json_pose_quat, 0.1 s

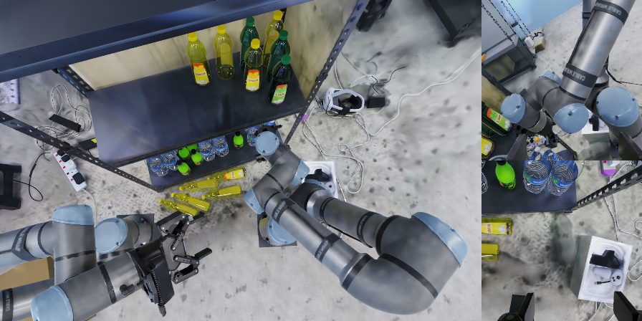R 294 -311 642, 12 -22 -97, 19 -95 24, 76. L -5 -70 1060, 37 -78 -50, -88 -13 -46, 87. Camera 3 -151 1677, 26 -1 -97, -4 -100 0
{"right": {"position": [0.294, -0.311, 0.642], "rotation": [0.118, 0.986, 0.104, 0.050], "gripper": 0.076}, "left": {"position": [-0.005, -0.070, 1.060], "rotation": [0.141, 0.578, -0.645, 0.480], "gripper": 0.087}}

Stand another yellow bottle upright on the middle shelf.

{"right": {"position": [0.274, -0.226, 0.572], "rotation": [0.163, 0.962, 0.219, 0.018]}, "left": {"position": [-0.090, -0.014, 1.109], "rotation": [0.166, 0.490, -0.741, 0.428]}}
